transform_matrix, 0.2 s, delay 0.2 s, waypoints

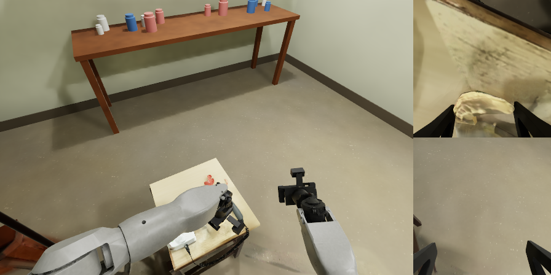R 589 -286 116, 78 -9 -62, 2 -99 16, 89. L 489 16 20, -1 0 -100, -76 65 1, 59. Base. Camera 159 58 859, 69 1 -72, 1 -100 0
right matrix: 0.623 0.016 0.782 0.589 0.136 -0.987 -0.088 -0.286 0.770 0.161 -0.617 0.116; gripper: 0.089
left matrix: -0.651 -0.759 -0.006 0.489 -0.759 0.651 0.003 0.016 0.001 0.006 -1.000 0.020; gripper: 0.059
base: 0.000 0.000 0.000

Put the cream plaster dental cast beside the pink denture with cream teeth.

right matrix: 0.623 0.015 0.782 0.589 0.135 -0.987 -0.088 -0.286 0.770 0.161 -0.617 0.116
left matrix: -0.650 -0.760 -0.001 0.480 -0.760 0.650 0.004 0.007 -0.002 0.003 -1.000 0.032; gripper: 0.045
base: -0.001 0.000 -0.001
